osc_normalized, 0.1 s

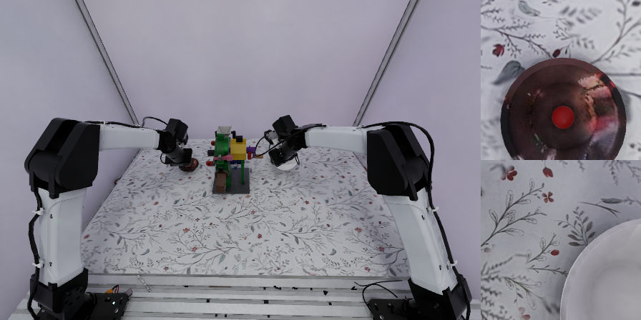R 511 -133 70, 49 17 -86, 48 -87 10, 38. L 506 267 63, 50 1 -87, 1 -100 0, 35. Camera -74 2 598, 74 3 -67, 2 -100 -2

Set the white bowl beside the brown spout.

[0.012, 0.004, -0.013, 0.000, 0.000, 0.000, 0.19, 0.000, 0.000, 0.000, 0.000, 0.000, 0.000, 0.24]
